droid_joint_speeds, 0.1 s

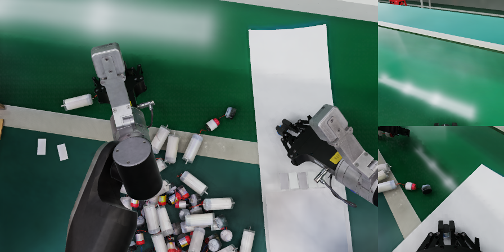R joints -18 31 0 -113 14 33 26, 412 -187 38, 66 48 -57, 59 -81 -1, 10. L joints -22 4 35 -81 -40 32 46, 574 96 36, 81 8 -58, 10 -100 0, 23. Camera 271 16 955, 19 -3 -98, -18 -98 0

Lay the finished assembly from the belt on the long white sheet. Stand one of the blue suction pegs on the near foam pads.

[0.01, 0.04, 0.09, -0.20, 0.07, 0.23, 0.02, 1.00, 0.13, 0.05, -0.09, -0.54, -0.10, 0.35, 0.24, 1.00]
